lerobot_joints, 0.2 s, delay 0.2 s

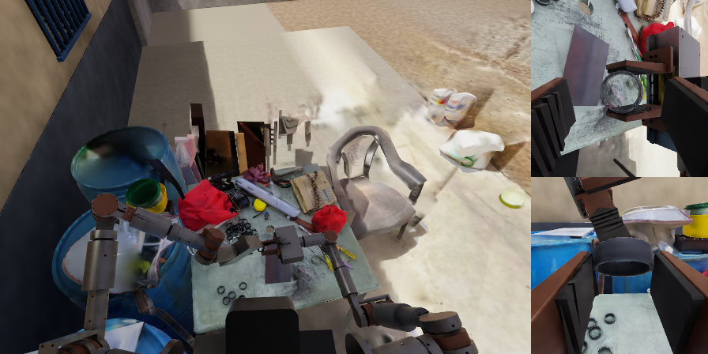R joints -70 91 93 -70 91 90 -90, 436 -6 249, -16 99 3, 99 16 0, 32. L joints -25 76 29 -112 129 -44 26, 421 29 284, 48 -51 -71, 13 -76 64, 50. Camera -114 -10 1256, 68 -1 -73, -3 -100 -2
{"right_j1.pos": -69.6, "right_j2.pos": 91.4, "right_j3.pos": 93.3, "right_j4.pos": -69.7, "right_j5.pos": 91.3, "right_j6.pos": 89.9, "right_j7.pos": -90.3, "right_grip.pos": 44, "left_j1.pos": -25.2, "left_j2.pos": 75.9, "left_j3.pos": 29.1, "left_j4.pos": -112.4, "left_j5.pos": 128.6, "left_j6.pos": -43.5, "left_j7.pos": 26.1, "left_grip.pos": 70}

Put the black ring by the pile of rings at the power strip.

{"right_j1.pos": -69.6, "right_j2.pos": 91.4, "right_j3.pos": 93.3, "right_j4.pos": -69.7, "right_j5.pos": 91.3, "right_j6.pos": 89.9, "right_j7.pos": -90.3, "right_grip.pos": 30, "left_j1.pos": -23.6, "left_j2.pos": 77.3, "left_j3.pos": 29.5, "left_j4.pos": -109.9, "left_j5.pos": 129.2, "left_j6.pos": -42.8, "left_j7.pos": 26.3, "left_grip.pos": 70}
